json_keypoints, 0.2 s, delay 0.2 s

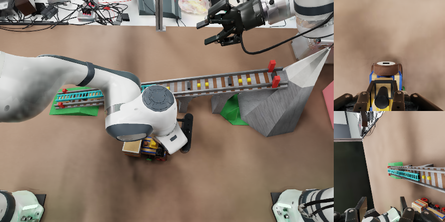R 482 -131 415, 6 84 -55, -15 -53 -83, 58. L 224 -11 122, 1 -4 -100, -99 14 -2, 31. Camera -1 -5 847, 45 -3 -89, 0 -100 3
{"right": {"points": [474.6, -230.9, 480.1, 487.5, -109.9, 447.0, 476.0, -151.4, 382.3]}, "left": {"points": [222.3, -5.6, 241.7, 198.4, -7.2, 121.4, 248.8, -14.2, 122.3]}}

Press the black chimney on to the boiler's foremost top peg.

{"right": {"points": [474.9, -231.0, 480.0, 487.7, -110.0, 446.8, 476.3, -151.4, 382.2]}, "left": {"points": [222.7, -2.3, 259.1, 212.6, -5.1, 139.1, 232.4, -8.1, 139.2]}}
